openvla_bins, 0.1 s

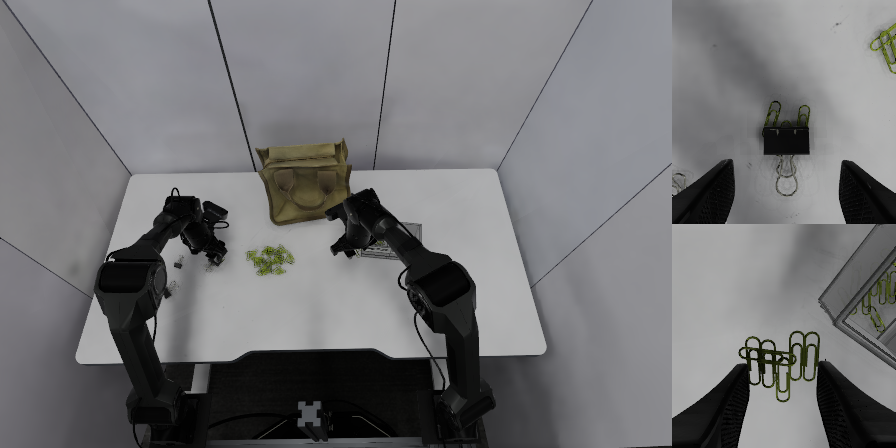R 51 67 1027, -2 48 88, 87 -43 25, 38. L -343 77 1081, 0 52 86, 87 42 -25, 57. Camera 1030, 0 -51 -86

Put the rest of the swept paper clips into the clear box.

137 119 133 132 125 124 92 128 128 128 128 128 128 146
